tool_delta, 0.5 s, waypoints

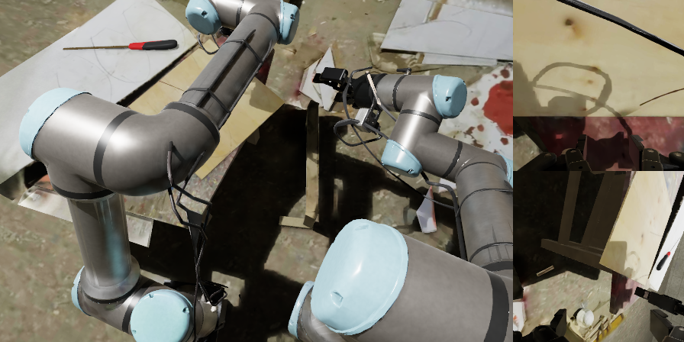R 118 783 489, -63 61 48, -64 -76 13, 88. L -93 840 657, 0 100 0, -70 0 71, 50. Camera 1333, -6 94 33, 100 7 0

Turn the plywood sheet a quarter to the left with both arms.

R575514600480518520500 L500500500500500500501
